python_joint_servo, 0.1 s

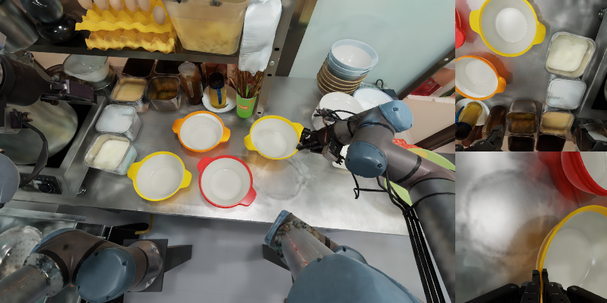R joints 55 -106 135 -116 -65 -5, 396 -281 148, 22 37 -90, 45 78 43, 4. L joints 72 -125 112 -103 -82 -15, 380 362 426, 48 -1 -88, 0 100 -1, 87. Camera 74 3 769, 44 -1 -90, -1 -100 0
right.servo_j([0.958, -1.858, 2.363, -2.021, -1.126, -0.093])
right.gripper.move(0.004)
left.servo_j([1.262, -2.188, 1.950, -1.806, -1.430, -0.269])
left.gripper.move(0.087)

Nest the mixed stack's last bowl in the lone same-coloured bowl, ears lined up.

right.servo_j([0.969, -1.879, 2.368, -2.015, -1.124, -0.072])
right.gripper.move(0.000)
